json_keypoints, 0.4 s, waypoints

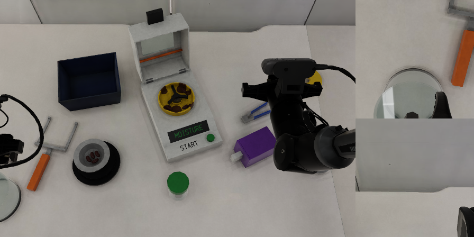R 423 -180 181, 97 2 -23, 2 -100 1, 0. L 241 350 128, 13 0 -99, 0 -100 0, 43. Camera 3 7 713, 49 1 -87, 1 -100 0
{"right": {"points": [305.8, -182.2, 209.4, 422.3, -169.5, 181.4, 422.8, -189.5, 181.5]}, "left": {"points": [225.1, 350.3, 247.2, 241.3, 318.2, 128.4, 241.1, 381.6, 128.2]}}

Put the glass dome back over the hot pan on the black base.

{"right": {"points": [305.8, -182.2, 209.1, 422.3, -169.5, 181.5, 422.8, -189.5, 181.6]}, "left": {"points": [180.9, 383.5, 273.4, 201.9, 351.9, 154.6, 189.8, 419.1, 154.2]}}
